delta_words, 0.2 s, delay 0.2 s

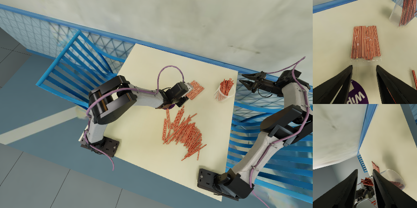R 507 590 403, -68 36 64, 7 90 -44, 32. L 160 654 321, 56 69 46, 64 -1 -77, 50. Camera 699, 0 93 38, 100 0 0

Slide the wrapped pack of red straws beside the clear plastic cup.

R right 0 tipaway 0 close 1 L left 1 down 28 near 8 tipnear 1 tipleft 1 close 1
